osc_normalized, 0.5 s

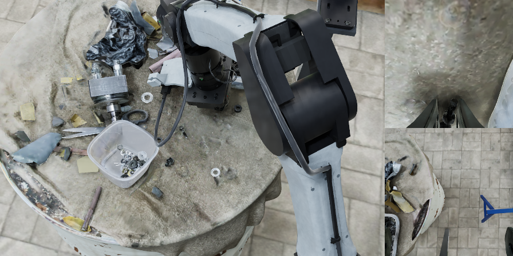R 278 -354 322, 49 0 -87, -1 -100 -1, 98. L 206 -5 11, -22 -3 -97, -3 -100 3, 18. Camera 177 428 792, 8 -43 -90, -98 -18 0

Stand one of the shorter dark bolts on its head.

[0.000, 0.000, 0.000, 0.000, 0.000, 0.000, -1.00, 0.001, 0.001, 0.003, -0.005, 0.004, 0.006, 0.62]
